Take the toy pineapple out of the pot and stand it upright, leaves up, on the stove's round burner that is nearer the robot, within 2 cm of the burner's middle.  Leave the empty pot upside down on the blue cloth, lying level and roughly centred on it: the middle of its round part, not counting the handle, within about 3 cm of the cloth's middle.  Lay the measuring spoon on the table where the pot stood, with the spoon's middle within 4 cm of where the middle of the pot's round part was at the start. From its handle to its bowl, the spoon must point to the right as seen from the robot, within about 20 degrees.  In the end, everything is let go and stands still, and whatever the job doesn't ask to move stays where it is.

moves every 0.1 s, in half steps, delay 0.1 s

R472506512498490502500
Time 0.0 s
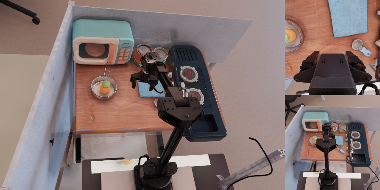C556 R540697386503600496400503504056

R441510529497482504500
R408514532499472504500
R377524524497464504500
R366522516499462506500
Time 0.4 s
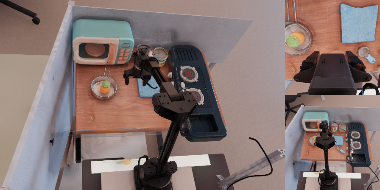C556 R528699391502600497400502491056

R371520511499464506500
R400516505499472506500
R427510501499480504500
R458502500499490504500
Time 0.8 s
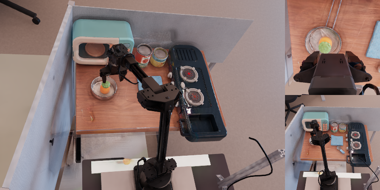C556 R510702393501600496404500473056

R478498499
R484496500
R486496500
R486494500
R486496498
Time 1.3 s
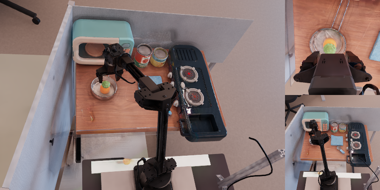C556 R509702393500600496404499472056

R490496498
R494498499
hold
hold
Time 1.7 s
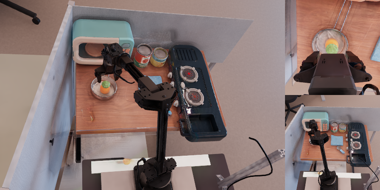C556 R508702393499600496404498471056

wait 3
R500524500498500498500
R500542498
R501548496
R503538494
R503530496
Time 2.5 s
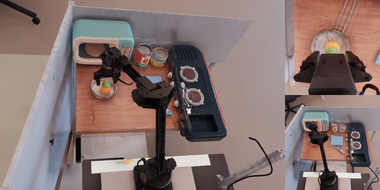C556 R507709392500600495404499471056

R500526498
R500524498
R502520498
R502516500
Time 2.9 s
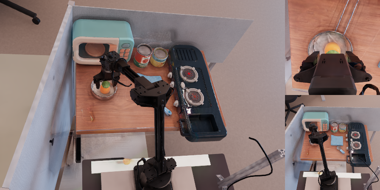C556 R507713393500600495404499471056

R502516498
R502516498
R502516498
R500512498498500498460
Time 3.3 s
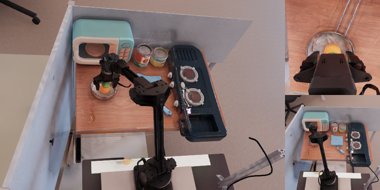C556 R507715393500600496404499470056

R502506498498502498460
R500504498500500498472
R502502500500500498482
R504502499500500498482
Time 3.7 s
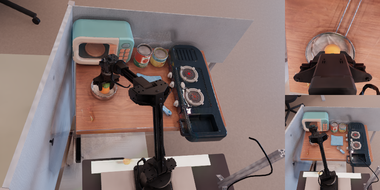C556 R507716392500600495405499470033

R502502498500500500483
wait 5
R500456502502500500490
R497412506
R519396509504504503490
R536386516509508505490
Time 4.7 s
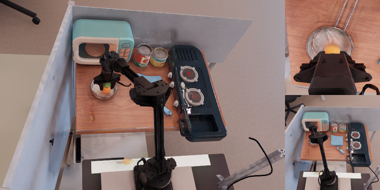C556 R508707391502600492404499471033

R586430509506520503490
R624470509506530501490
R657490508502540500490
R659488508502540502490
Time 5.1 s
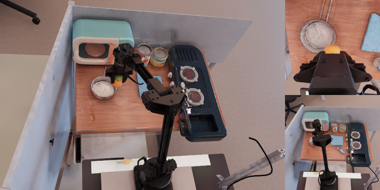C556 R524699391501600492402499482033

R657486506504538501490
R657490504504538501490
R658494502502538500490
R660498502500540500490
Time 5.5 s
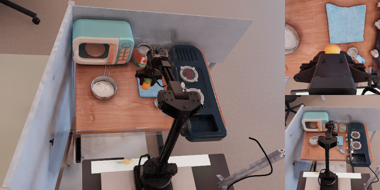C556 R554698392499600493400499505033

R660496498500540500490
R656494496502540500490
R657496494500540502490
R655500491500538502490
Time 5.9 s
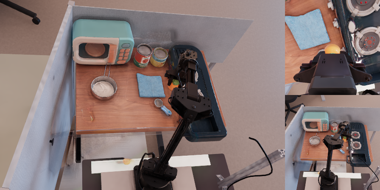C556 R577696393498600495403499523033

R627520493502530500490
R596540492504522499490
R554548490502514500490
R528544486500510502490
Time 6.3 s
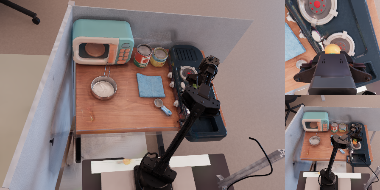C556 R594702393498600496406500535033

R518524489
R516510490
R517502493
R515500494
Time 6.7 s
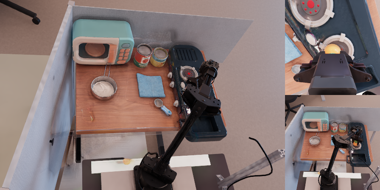C556 R594704393498600495407500535033

R517502495
R517502493
R513500494
R507500497
hold
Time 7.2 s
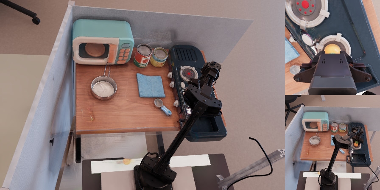C556 R596705392497600496407499538033

hold
hold
R502498502500500500518
R500500500500498500518
R500466502507500495513
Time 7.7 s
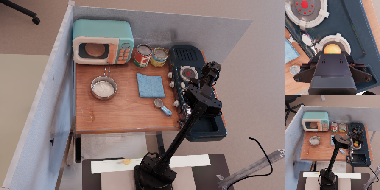C556 R596705392497600496407499537049

R501428504518500491500
R495404503522486485500
R489382508528474478500
R460416512515440478500
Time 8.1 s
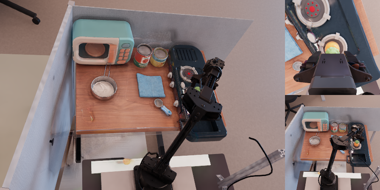C556 R596691392504600508405502531049

R428456519503410478500
R393496526493396483500
R372514533486388484500
R364528532484384485500
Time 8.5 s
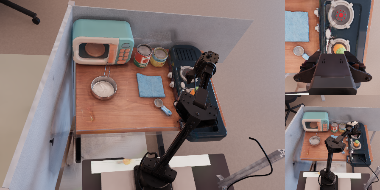C556 R582688393507599511407511466049

R364534532484384485500
R364528532488384484495
R365522536493386483495
R363524534495388483495
